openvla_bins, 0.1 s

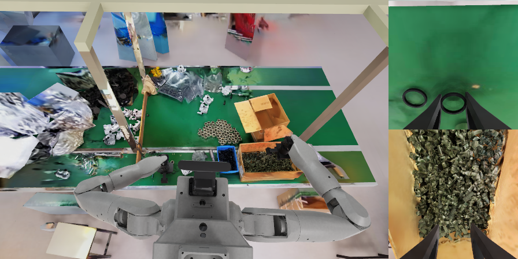R 540 174 1344, -3 51 86, -5 -86 51, 37. L -193 297 1459, -1 51 86, -100 0 -1, 27. Camera 1422, 2 -51 -86

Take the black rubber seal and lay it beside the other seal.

128 128 128 128 128 128 104 128 128 128 128 128 128 56
